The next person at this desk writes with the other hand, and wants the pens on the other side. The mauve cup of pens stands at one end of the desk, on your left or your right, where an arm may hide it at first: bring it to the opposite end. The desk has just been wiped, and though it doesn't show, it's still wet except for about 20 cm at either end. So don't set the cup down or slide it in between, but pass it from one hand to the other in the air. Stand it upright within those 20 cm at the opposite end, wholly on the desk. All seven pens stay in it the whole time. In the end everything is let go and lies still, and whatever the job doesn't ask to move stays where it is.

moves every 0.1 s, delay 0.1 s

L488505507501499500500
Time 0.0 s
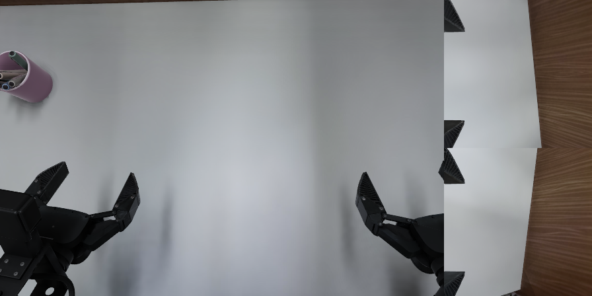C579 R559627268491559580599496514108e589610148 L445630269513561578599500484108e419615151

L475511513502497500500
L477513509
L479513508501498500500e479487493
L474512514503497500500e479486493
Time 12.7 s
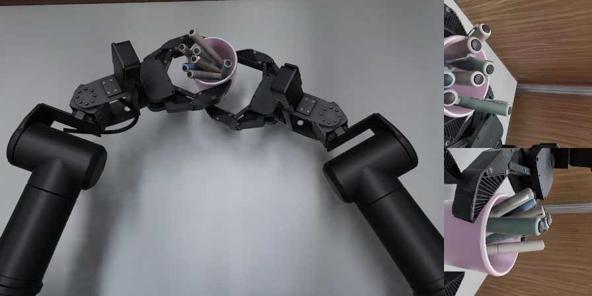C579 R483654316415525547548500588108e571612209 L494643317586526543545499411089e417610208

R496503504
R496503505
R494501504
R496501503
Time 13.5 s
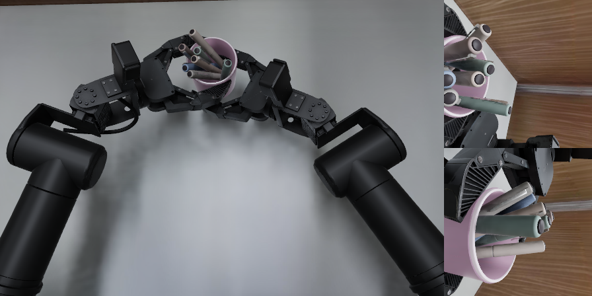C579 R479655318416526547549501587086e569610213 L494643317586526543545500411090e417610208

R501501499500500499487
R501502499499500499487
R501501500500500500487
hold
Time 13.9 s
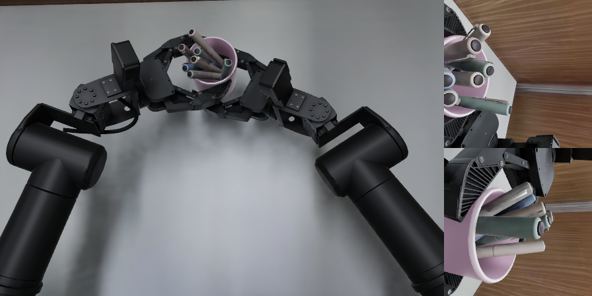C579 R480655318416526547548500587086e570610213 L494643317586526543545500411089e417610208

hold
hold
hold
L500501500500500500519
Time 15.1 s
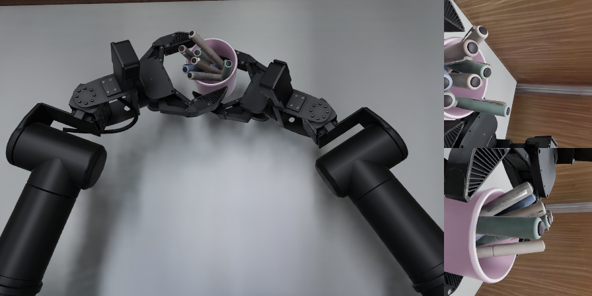C579 R480655317415526547548500588086e570610213 L494643317586526543545499411108e416610208

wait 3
R515500506500506500490 L487497494
R529500511500511500490 L474493488
R523501507499508500490 L478496490
R522501504499508501490 L483497491
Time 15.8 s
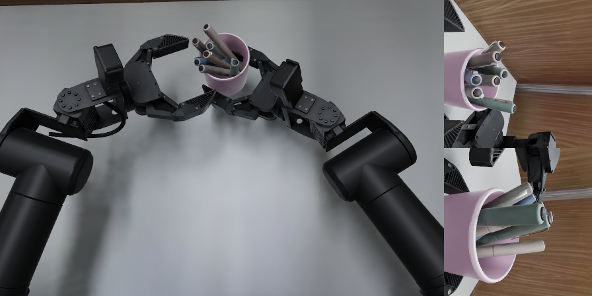C579 R487655321420526554556500583086e573611210 L488641315586526544545499411108e412609205

R529498505500511501490 L482495489
R537501505500513500490 L476495489
R536501503500512500490 L487497493
R535501501499512500490 L496500497
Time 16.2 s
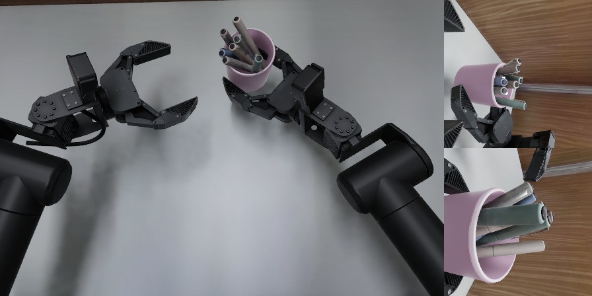C579 R499654323430526567569500572086e579612205 L480639311586526544545499411108e407608200

R536501501499512500490
R535500500500512500490
R536501500500513500490
R535502500499512500490
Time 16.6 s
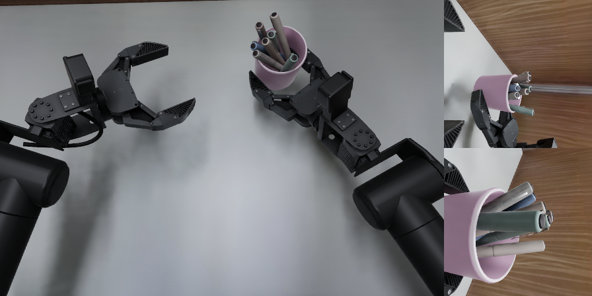C579 R514654325444526579581500558086e584613198 L480639311586526543545499411108e406608200

R535502499499512500490
R536501499500513500490
R535502498500512500490
R535503497499512501490
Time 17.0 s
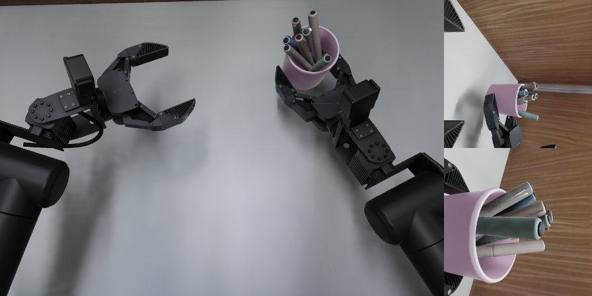C579 R529654325460526588591500542086e587614191 L480639311586526543545499411108e406608200

R536502498500513501490
R536503498500512500490
R535504497499512500490
R536503497500512500490
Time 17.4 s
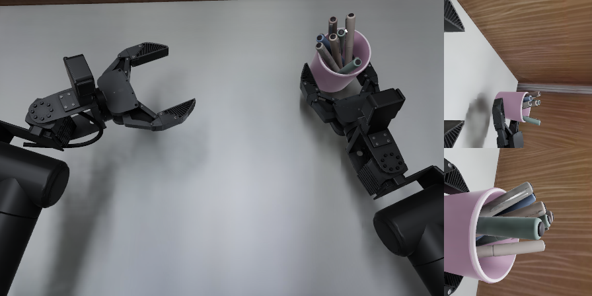C579 R545655324477526594597500524086e588615186 L480639310586526543545499411108e406608200

R535504497500512500490
R535506497499513500490
R534506497500512501490
R533506496500512501490
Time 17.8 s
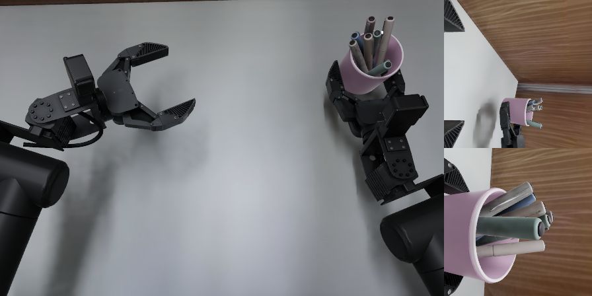C579 R560656324494526596600500506086e588615183 L480639310586526543545499411108e406608200

R535509495499513500490
R534510496499512500490
R534510496500512500490
R533513496500512500490
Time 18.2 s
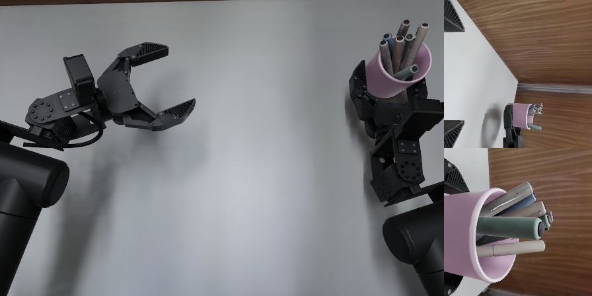C579 R575659322512526596599500488086e586616181 L480639310586526543545499411108e406608200

R531517495500511500490
R531517496500511500490
R518509499500507501490
R511511500500504501490
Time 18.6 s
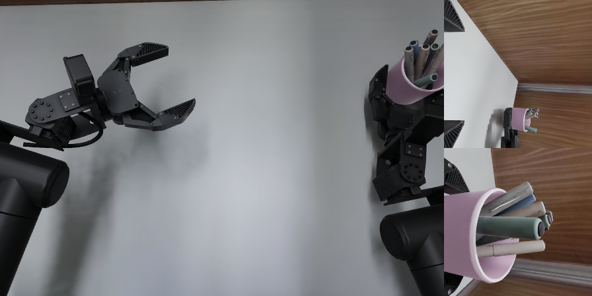C579 R588665320527526593596500472086e582618182 L480639310586526543545499411108e406608200

R511516500500504500490
R511519499499504500490
R507514500500503500490
R506510501500503500490
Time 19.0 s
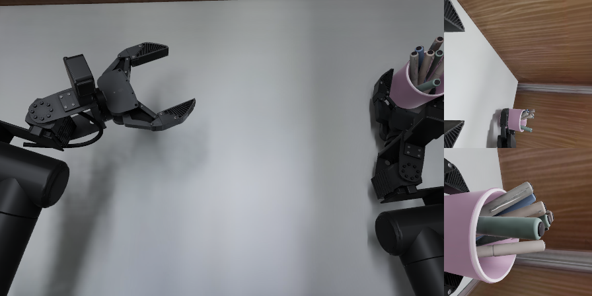C579 R593671320532527591594500466086e579618184 L480639310586526543545499411108e406608200

R504509501
R502504501e503498507
R500504501e504498507
R499505502
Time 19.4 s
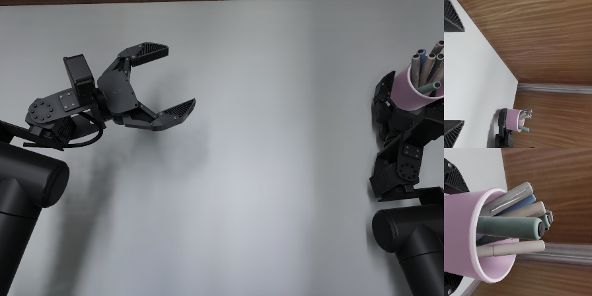C579 R595675319534527590593501464086e578618187 L480639310586526543545499411108e406608200

R499507501
R498507501
R497508501
R497507500
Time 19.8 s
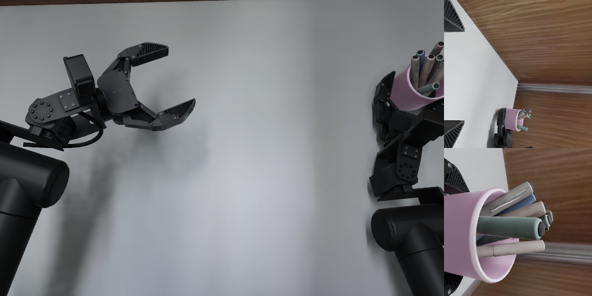C579 R595676320535525590593500464086e578618189 L480639310586526543545499411108e406608200

R497507499
R496507498e502498503
R496507498e503499503
R497507498
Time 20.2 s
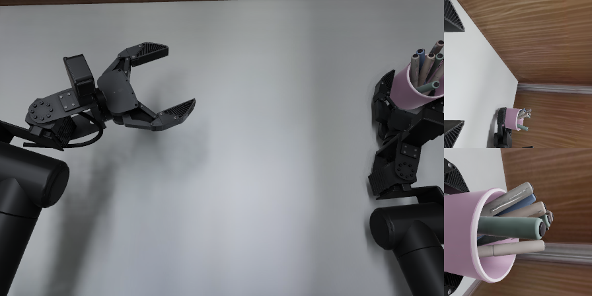C579 R595676321535525590593501464086e577618190 L480639310586526543545499411108e406608200

R498507498
R498506498
R498506498
R498506498
R498506498499500500523
R498506498499500500523
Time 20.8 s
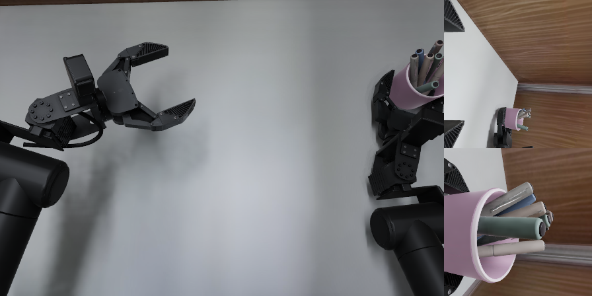C579 R595676320535525590593501464087e578618190 L480639310586526543545499411108e406608200

R498504498499500500519
R499500500500500500508
hold
hold
